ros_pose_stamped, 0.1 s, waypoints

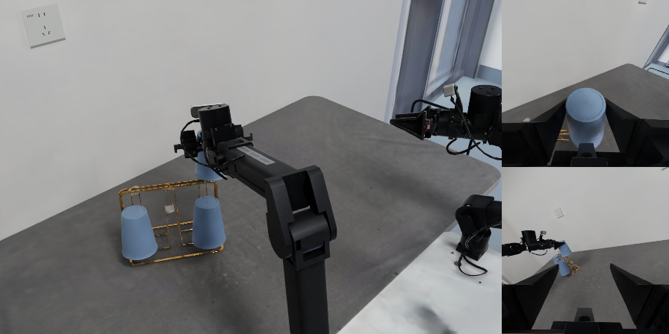R 218 -232 315, 92 39 -10, 34 -88 -34, 90. L 515 89 278, 80 -48 -36, -52 -86 0, 62. Camera -265 710 859, 60 -58 -56, -70 -71 -1
right_pose: {position: {x: 0.2180, y: -0.2320, z: 0.3146}, orientation: {x: -0.741, y: -0.022, z: -0.625, w: 0.245}}
right_gripper: {position: 0.0903}
left_pose: {position: {x: 0.5153, y: 0.0888, z: 0.2782}, orientation: {x: 0.795, y: -0.220, z: 0.543, w: 0.154}}
left_gripper: {position: 0.0616}

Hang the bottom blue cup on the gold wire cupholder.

right_pose: {position: {x: 0.2180, y: -0.2321, z: 0.3147}, orientation: {x: -0.740, y: -0.021, z: -0.625, w: 0.245}}
right_gripper: {position: 0.0904}
left_pose: {position: {x: 0.5117, y: 0.1262, z: 0.2876}, orientation: {x: 0.789, y: -0.237, z: 0.544, w: 0.161}}
left_gripper: {position: 0.0204}
